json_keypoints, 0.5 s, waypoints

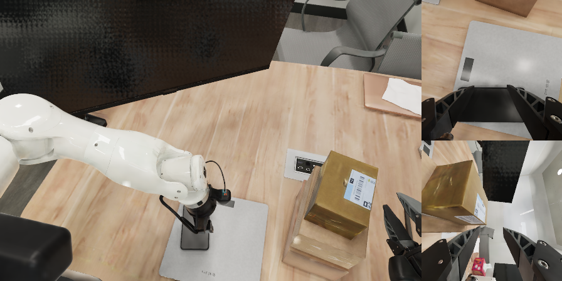R 337 -501 321, 92 37 -14, 16 -3 99, 45. L 329 -129 59, 6 -24 -97, -97 -23 0, 67. Camera 33 -205 839, 57 14 -81, 24 -97 0
{"right": {"points": [226.1, -544.5, 337.8, 331.5, -499.7, 289.2, 341.8, -501.5, 353.5]}, "left": {"points": [322.0, -99.3, 175.3, 286.6, -138.5, 59.1, 371.3, -118.5, 59.1]}}

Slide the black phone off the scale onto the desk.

{"right": {"points": [224.8, -546.3, 335.3, 330.5, -501.7, 287.8, 340.4, -503.7, 350.6]}, "left": {"points": [320.7, -99.6, 174.1, 285.0, -138.2, 57.9, 369.4, -118.4, 57.7]}}
